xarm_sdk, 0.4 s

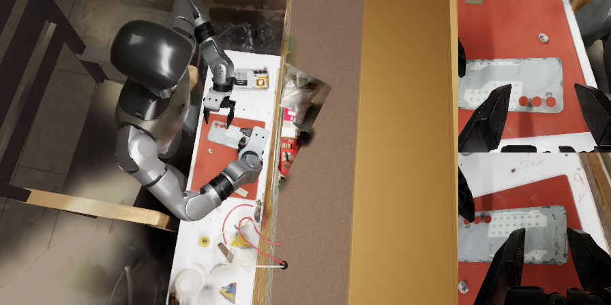R 229 60 40, -15 69 -71, 98 2 -19, 39. L 111 80 45, 13 -70 -70, -99 -6 -13, 62. Camera 268 -267 1024, -9 26 -96, 94 33 0
right.set_servo_cartesian([229.1, 60.1, 39.8, -165.0, -43.0, 80.7])
right.set_gripper_position(406)
left.set_servo_cartesian([111.4, 79.8, 44.8, -169.5, -44.4, -94.1])
left.set_gripper_position(646)

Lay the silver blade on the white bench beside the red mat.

right.set_servo_cartesian([238.8, 50.9, 47.9, -167.3, -43.3, 75.6])
right.set_gripper_position(381)
left.set_servo_cartesian([116.4, 104.1, 56.0, -171.1, -48.9, -89.1])
left.set_gripper_position(659)
